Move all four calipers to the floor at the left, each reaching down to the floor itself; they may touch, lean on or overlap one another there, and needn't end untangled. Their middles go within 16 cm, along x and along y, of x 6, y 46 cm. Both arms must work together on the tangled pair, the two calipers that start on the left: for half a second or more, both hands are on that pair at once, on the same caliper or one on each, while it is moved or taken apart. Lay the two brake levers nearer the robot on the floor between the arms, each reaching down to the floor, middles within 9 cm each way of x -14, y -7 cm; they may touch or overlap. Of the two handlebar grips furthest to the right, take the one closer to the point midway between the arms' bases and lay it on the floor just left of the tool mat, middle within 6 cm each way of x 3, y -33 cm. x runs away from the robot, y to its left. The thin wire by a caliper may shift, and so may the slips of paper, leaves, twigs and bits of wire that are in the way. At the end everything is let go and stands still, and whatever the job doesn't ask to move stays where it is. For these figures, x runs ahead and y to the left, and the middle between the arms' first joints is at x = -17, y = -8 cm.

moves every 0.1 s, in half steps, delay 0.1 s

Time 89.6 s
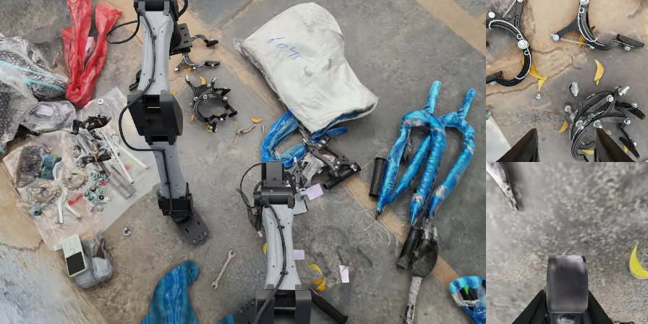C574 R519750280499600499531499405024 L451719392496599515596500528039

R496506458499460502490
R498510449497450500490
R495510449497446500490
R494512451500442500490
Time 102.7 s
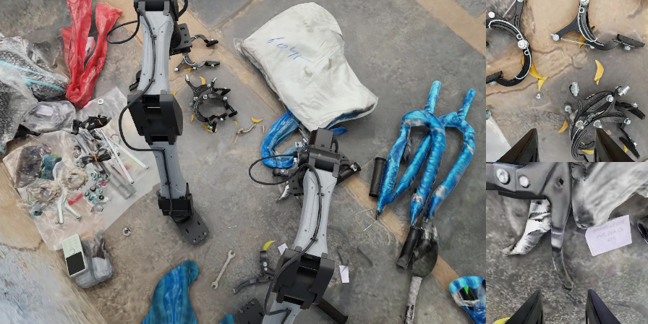C574 R543745299502600498600498506030 L451719392496599515596500528039

R494504501
R494506501
R494506501
R496506499
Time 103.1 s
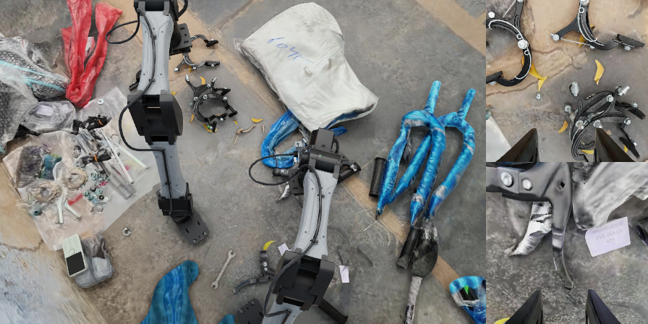C574 R543744299501600499600499507030 L451719392496599515596500528039

R497506500
R498504499
R498504499
R498504499
R498504499
R496522499
R494540498
R493554500
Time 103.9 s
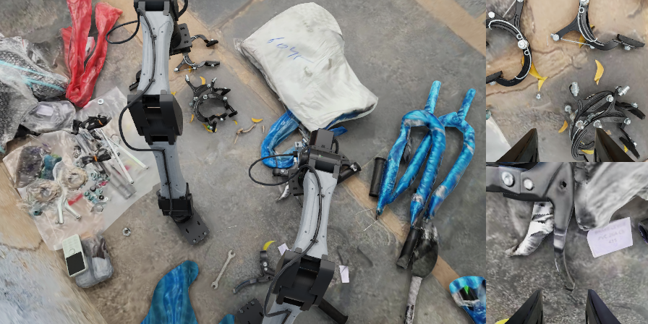C574 R543746299500600498600500507030 L451719392496599515596500528039

R496552505
R498542513
R497538515
R498526513
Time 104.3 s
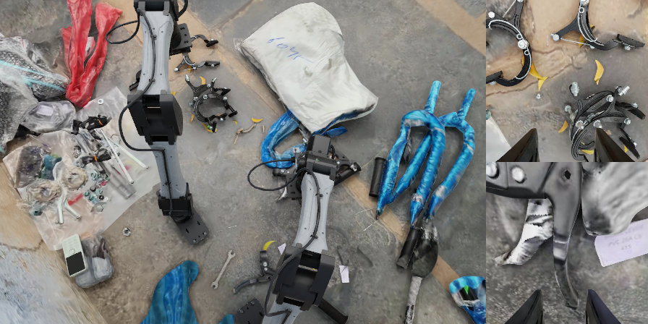C574 R542753297500600497600500507030 L451720392496599515596500528039

R496526509
R495526506
R495530504
R495532504
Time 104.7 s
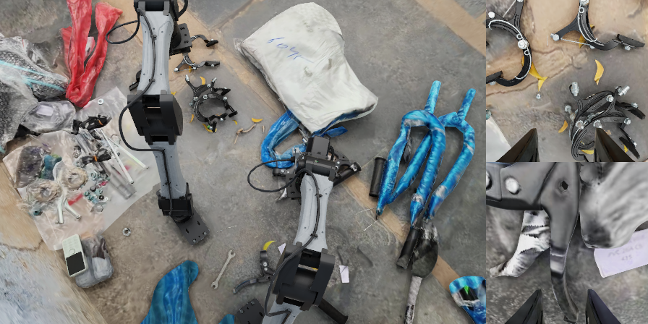C574 R543755298501600499600499507030 L451720392496599515596500528039

R494532505
R494532505
R495526504
R495520504
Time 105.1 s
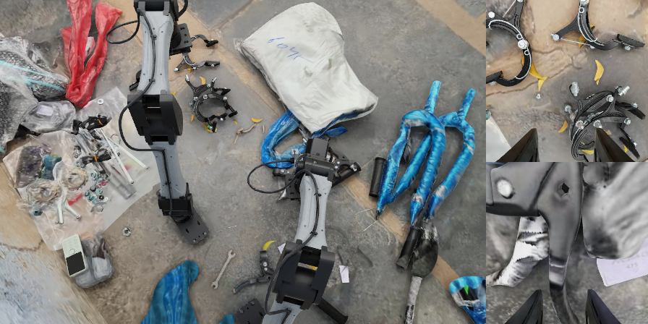C574 R543758298501600499600499507030 L451720392496599515596500528039

R496516502
R494514501
R496514499
R496512499
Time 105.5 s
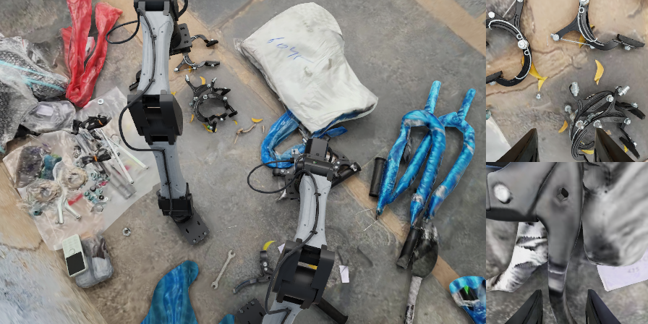C574 R542759299501600499600499507030 L451720392496599515596500528039

R496508499
hold
hold
hold
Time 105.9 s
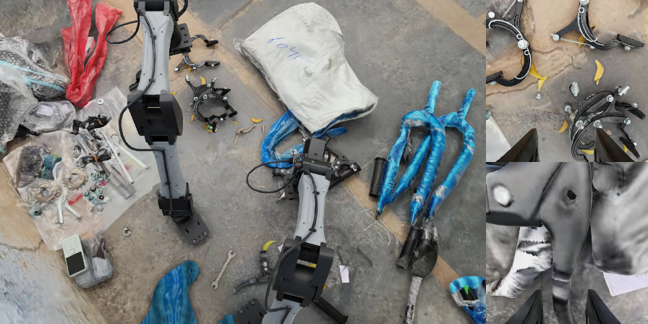C574 R542760299500600498600500506030 L451720392496599515596500528039

hold
R500500500500500500470
R501500498500500500470
R501500498500500500488
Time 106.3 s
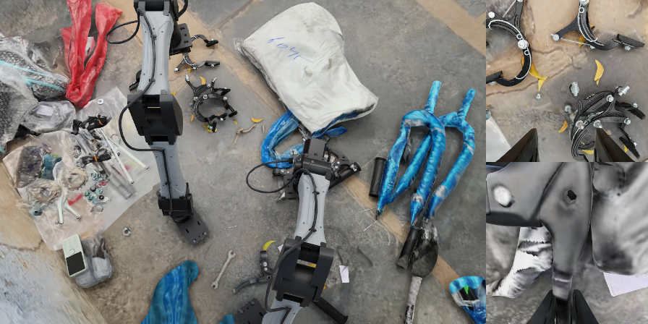C574 R542760299500600498600500506012 L451720392496599515596500528039

R503500500500500500490
R500500500500500500490
R500498500500500500490
R497474498
R494450495
R491428496
R488408496
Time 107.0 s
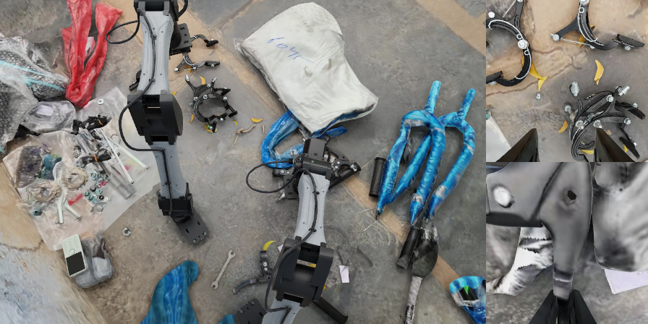C574 R541759297500600496600500506011 L451720392496599515596500528039

R490410503506500499490
R492418501508500499490
R496434499508500499490
R498444503508500499490
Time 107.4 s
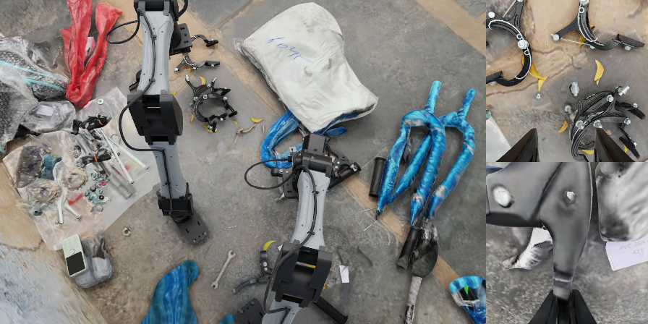C574 R540753297499600494600501506011 L451720392496599515596500528039

R499450509510500497490
R499452512511500498490
R499454512511500498490
R500456510511500498490
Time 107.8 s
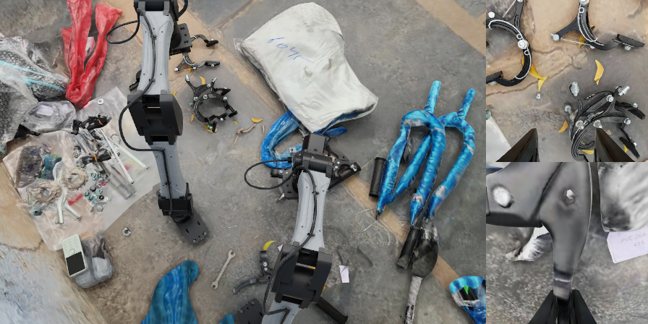C574 R540752296499600494600501506011 L451720392496599515596500528039

R500458510511500498490
R500470507508500499490
R499486504
hold
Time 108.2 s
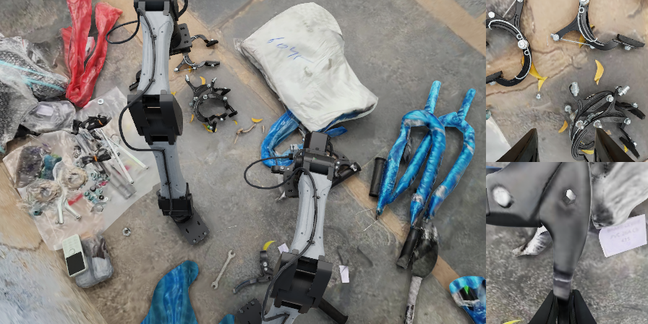C574 R540745298501600499600499506011 L451720392496599515596500528039

R498508499
R500508500
R500508500
R500508500
R500508500
R500508500
R500508500
R500508500
R500508500
R486508485499498502490
R474510471498496503490
R454510451498492506490
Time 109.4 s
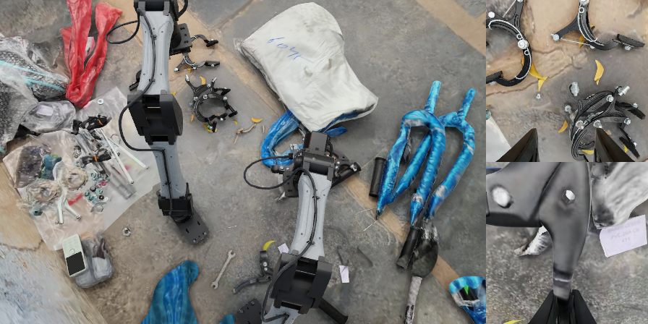C574 R539747297500600498600500507011 L451720392496599515596500528039

R444492444504490505490
R440478446511490505490
R442476450512490507490
R443484449510490507490
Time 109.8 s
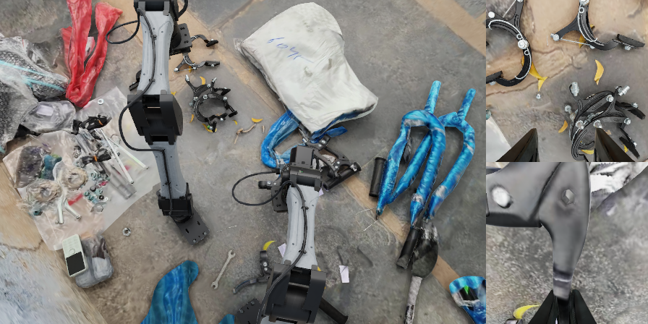C574 R529749286496600495599504513011 L451720392496599515596500528039

R444494447507490508490
R442496443505490506490
R441494445507490508490
R441492445507492508490
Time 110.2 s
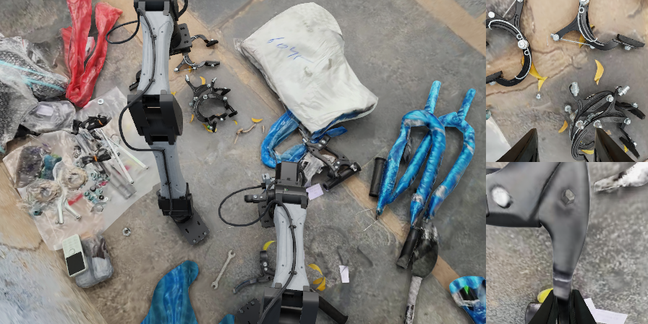C574 R520749276493600495598508519011 L451720392496599515596500528039

R441494445506492509490
R441498442506492509490
R441502442504494508490
R444514444504492508490
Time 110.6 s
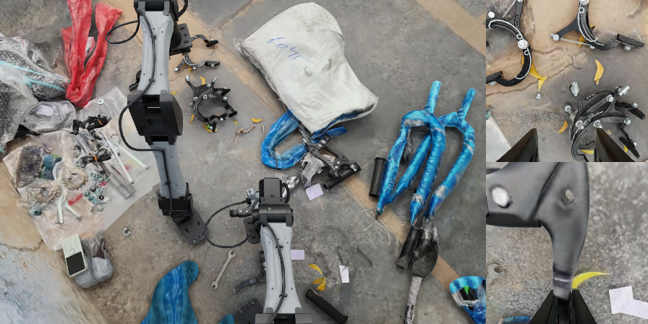C574 R511750267490599495596511524011 L451720392496599515596500528039

R448522450505492511490
R466520468504496508490
R477526484504496508490
R485530497507496508490
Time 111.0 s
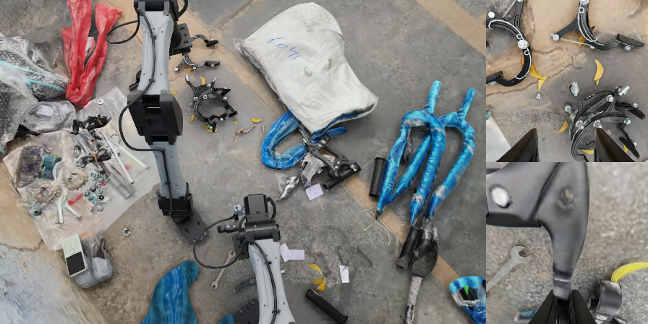C574 R504754259487599493595514529011 L451720392496599515596500528039

R486536495507496508490
R488534493505494506490
R490528500505494504490
R493524502505496504490
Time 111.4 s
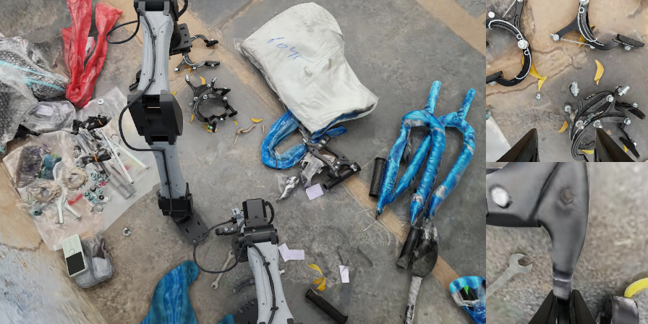C574 R502759257485599495594516530011 L451720392496599515596500528039

R494524501
R497526498
R498526496
R498526496
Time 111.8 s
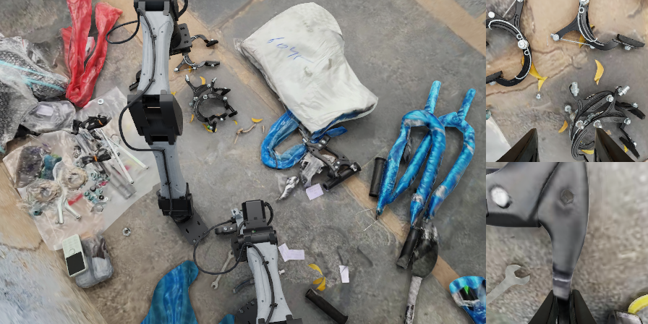C574 R502761258484599496594516530011 L451720392496599515596500528039

R496520495
R496514495
R498508496
R498508493
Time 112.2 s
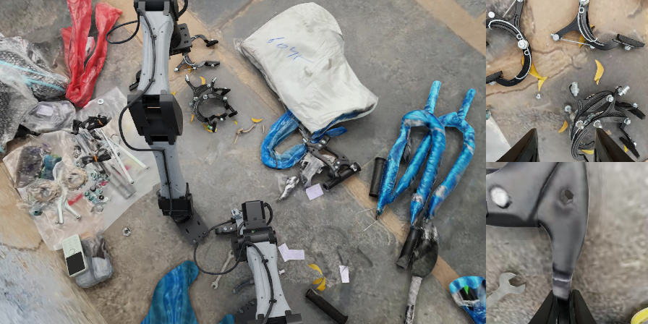C574 R502763258484599497594516531011 L451720392496599515596500528039

R499508492
R498506493
R498504496
hold
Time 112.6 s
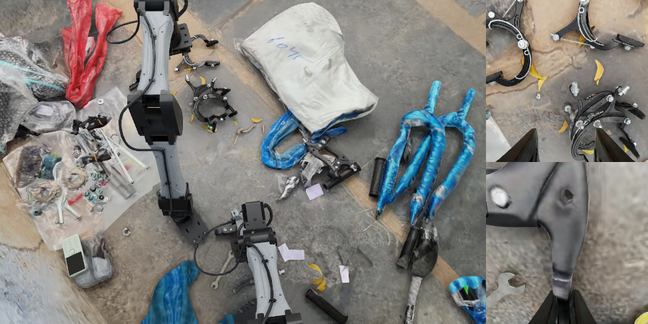C574 R502764258484599496594516531011 L451720392496599515596500528039

hold
hold
hold
R501500498500498500522
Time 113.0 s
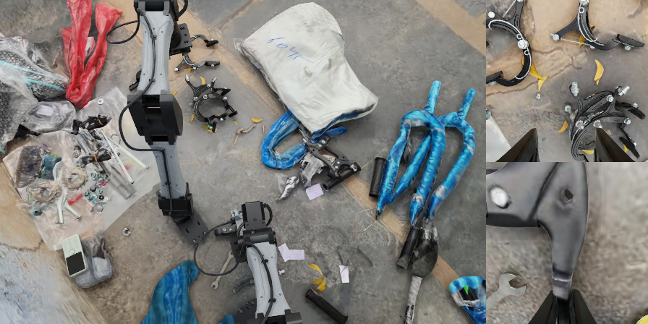C574 R501764258484599496593517531011 L451720392496599515596500528039

R501500498500500500522
R501500498498500499518
hold
hold
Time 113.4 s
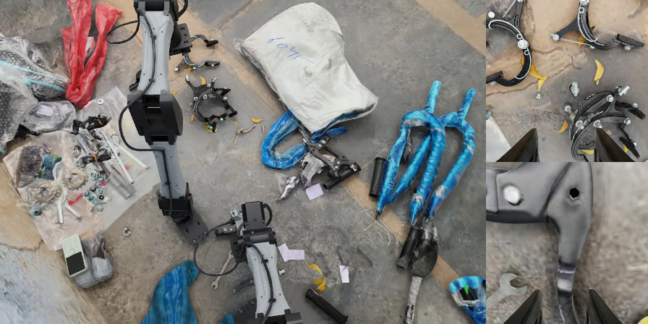C574 R501764258483599496593517532031 L451720392496599515596500528039

hold
R504478501
R507458500
R509430504
R511408508
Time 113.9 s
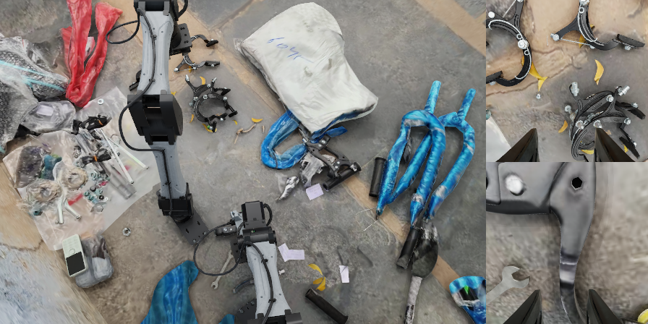C574 R501762257484598494593518532031 L451720392496599515596500528039

R521396508
R532398501
R550408497
R559416494
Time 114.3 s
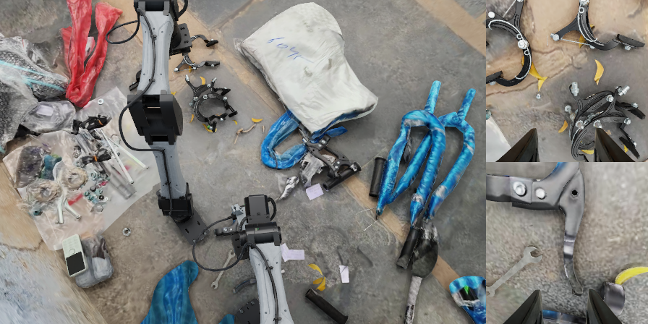C574 R504747260483599497593517532031 L451720392496599515596500528039

R566422494
R570424496
R565432495
R561440495498494499500
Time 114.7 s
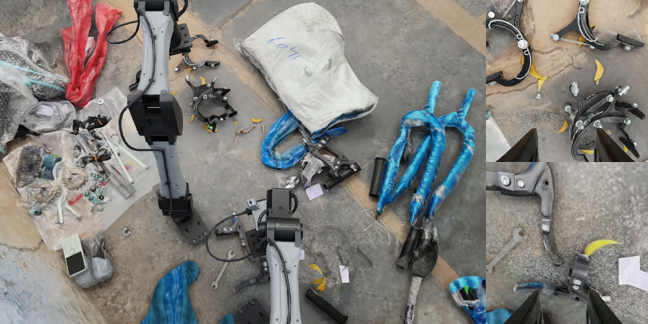C574 R513738261483598497594517530031 L451720392496599515596500528039

R540462489497494498500
R523480489497494498500
R511492488497496498500
R509492494
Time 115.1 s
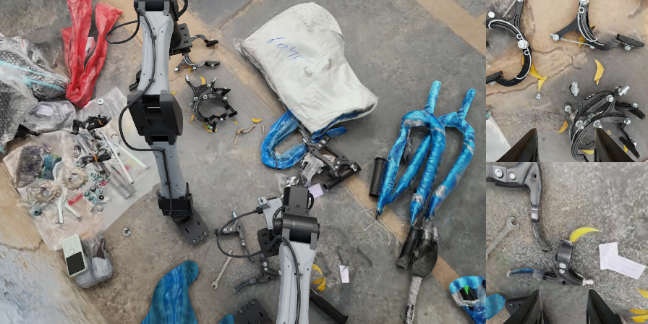C574 R518733261482598497593518532031 L451720392496599515596500528039

R508492496
R508494499
R508494499
R508494503
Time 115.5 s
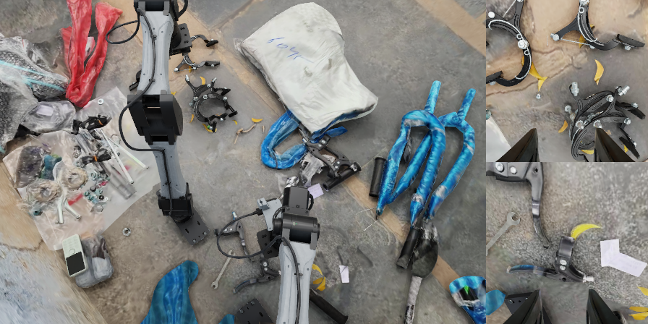C574 R518732260483598495593518533031 L451720392496599515596500528039

R506494502
R503496502
hold
hold
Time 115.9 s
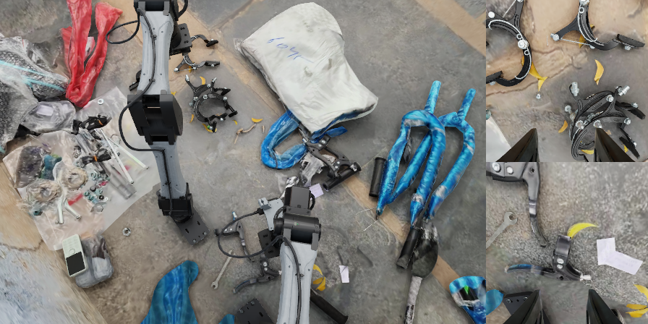C574 R519732260484599496593517532031 L451720392496599515596500528039

hold
hold
hold
hold
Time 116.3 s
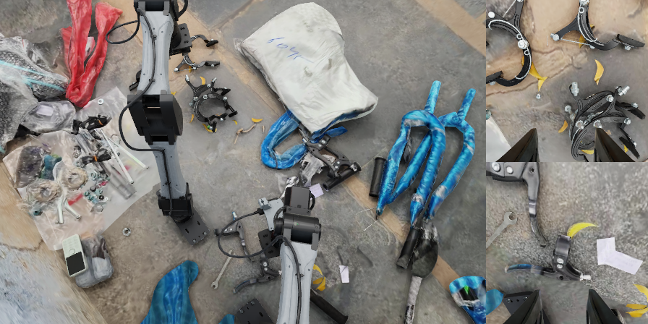C574 R519732260484599496593517532031 L451720392496599515596500528039

hold
hold
hold
hold
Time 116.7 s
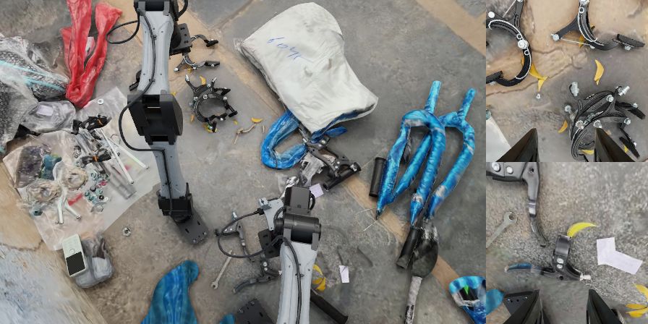C574 R519732260484599496593517532031 L451720392496599515596500528039

hold
hold
hold
hold
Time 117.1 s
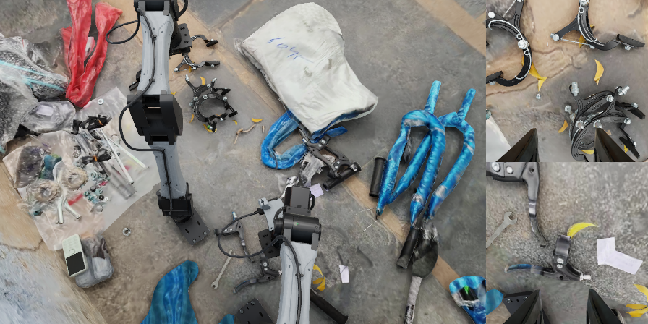C574 R519732260484599496593517532031 L451720392496599515596500528039

done
